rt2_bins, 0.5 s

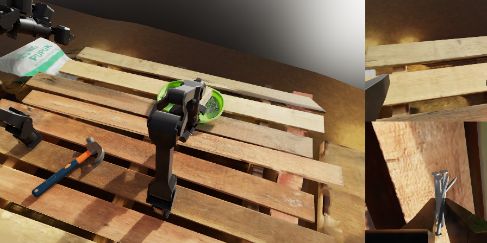R 304 -271 32, -4 1 -100, 100 -8 -4, 5. L 354 305 293, 77 -2 -64, -2 -100 1, 86. Camera -173 -462 807, 54 25 -81, 42 -91 0

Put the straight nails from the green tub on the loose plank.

0 127 127 117 129 127 129 255 128 128 128 128 128 128 0
